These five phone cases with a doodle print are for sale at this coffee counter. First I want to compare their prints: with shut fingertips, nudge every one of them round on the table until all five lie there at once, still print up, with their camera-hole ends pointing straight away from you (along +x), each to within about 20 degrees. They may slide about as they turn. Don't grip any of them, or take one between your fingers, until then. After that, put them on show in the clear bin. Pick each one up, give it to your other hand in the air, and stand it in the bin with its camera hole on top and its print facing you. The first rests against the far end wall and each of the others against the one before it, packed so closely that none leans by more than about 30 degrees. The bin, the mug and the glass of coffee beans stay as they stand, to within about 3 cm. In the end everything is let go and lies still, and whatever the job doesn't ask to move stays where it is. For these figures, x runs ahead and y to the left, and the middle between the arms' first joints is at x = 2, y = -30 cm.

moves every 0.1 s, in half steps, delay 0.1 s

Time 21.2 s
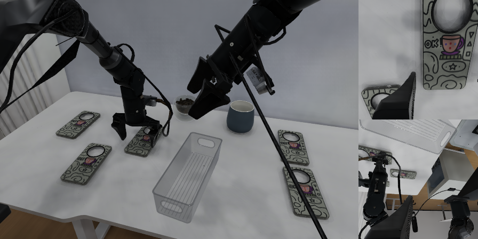C533 R507562361442581501498500400098 L468626411502600506594500467097

L505526511
L503510512
L503502510
L505500509
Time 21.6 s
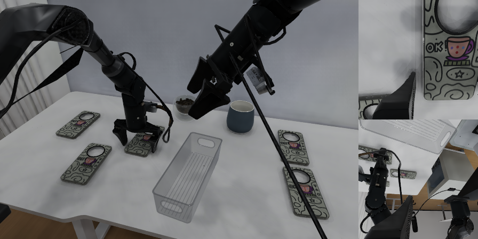C533 R507562361442581501498500400098 L468631411502600506594500467097

L504500507
L504500507
L502500506502498499471
L501502504502498499472
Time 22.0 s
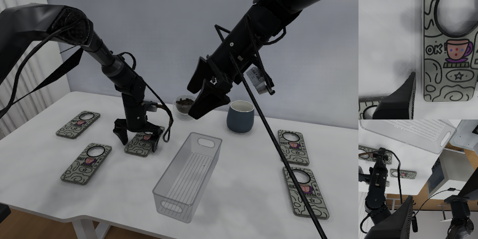C533 R507562361442581501498500400098 L469631412503600507595499467091

L501502502500500500484
L500500500500500500490
L500500500500500500490
L500500500500500500490
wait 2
L499478498500502500490
L499454496
L504428478497518497490
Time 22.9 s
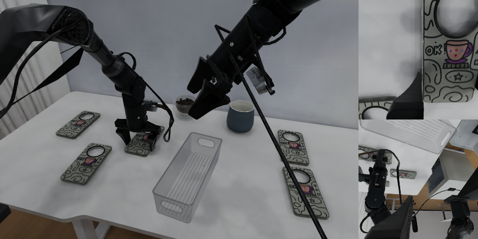C533 R507562361442581501498500400098 L469630413503600508595499468080

L510406460496532493490
L520394424494556485490
L527388397494574477490
L533390373500590471490
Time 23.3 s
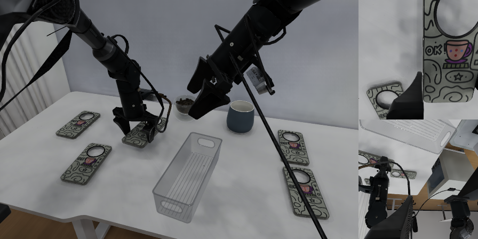C533 R507562361442581501498500400098 L470617407510599505587494451080

L536392359505596467490
L534400354517600464490
L534404352525600462490
L532418360532592466490
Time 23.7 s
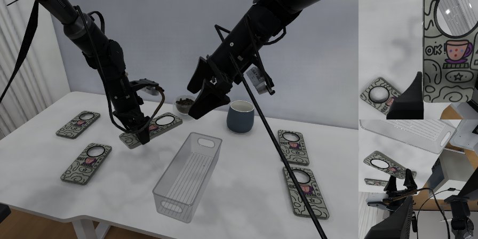C533 R507562361442581501498500400098 L474600384528596497548483414080

L532430367535584470490
L535452395529562477490
L540466418522544483490
L529480455514522490490
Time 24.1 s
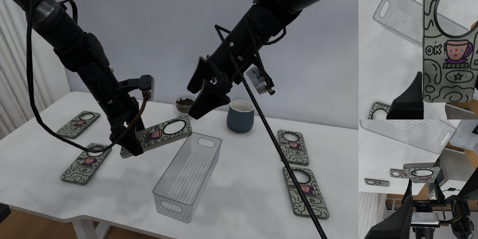C533 R507562361442581501498500400098 L480590364541591497505495400080

L516486477507510494490
L506490490
L502492493
L502492493
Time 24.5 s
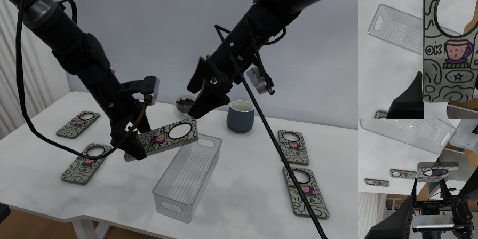C533 R507562361442581501498500400098 L482589361544590498498499400080

L502494491
L502494493
L502498493
hold
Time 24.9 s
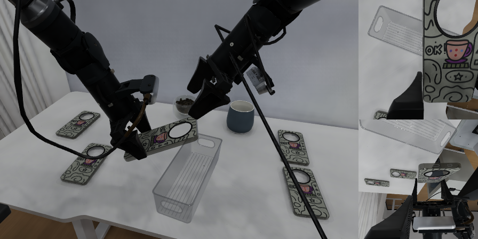C533 R507562361442581501498500400098 L483588361544590498498499400080

hold
hold
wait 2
R496522501
R492544500
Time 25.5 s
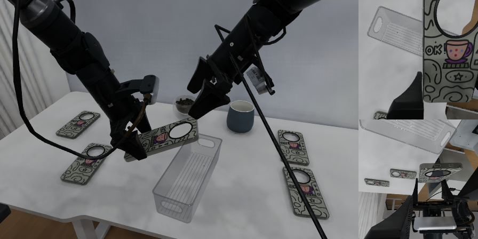C533 R507562361442581501498500400098 L483588360545590498498499400080

R486570502
R481584505
R471576506
R464562506
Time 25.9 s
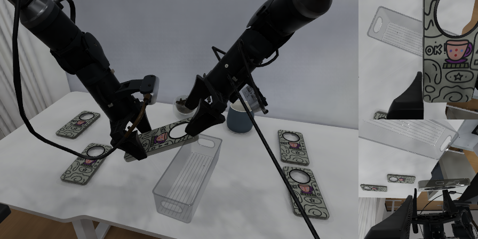C533 R505573360442581499497497400098 L483588360545590498498499400080

R472536506
R485516504
R493504504
R497502503
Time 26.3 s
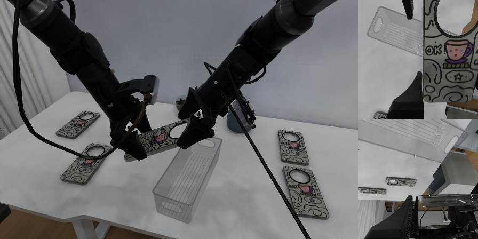C533 R502579360442581500497498400098 L483588360545590498498499400080

R497502503
R497502503
R498502501504500499471
R498500501502500499471
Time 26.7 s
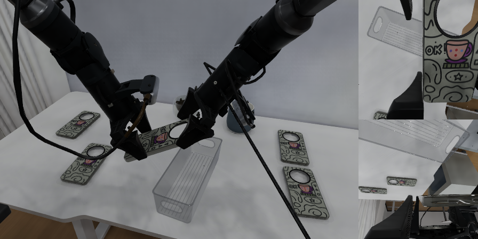C533 R502579361442581501497499400092 L483588360545590498498499400080

R500500500502500499484
R501498502502500499491
R501498502500500500491
R500498500500500500491
L500498500499500498519
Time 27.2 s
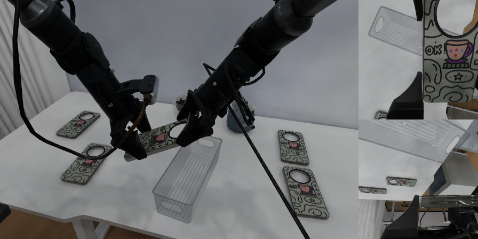C533 R502580361442581501498499400080 L483588361544590499498500400080

L500498500499500498519
L500500500500500500514
hold
hold
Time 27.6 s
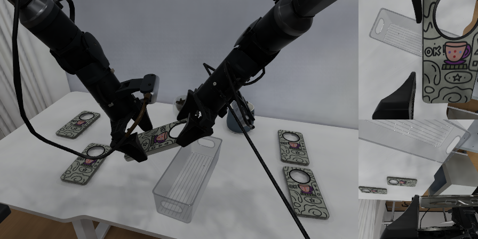C533 R502580361442581501497500400080 L483588361545589499498500400097

hold
hold
L487482499
L477462500
R502482508507488494490 L469454502499496502500
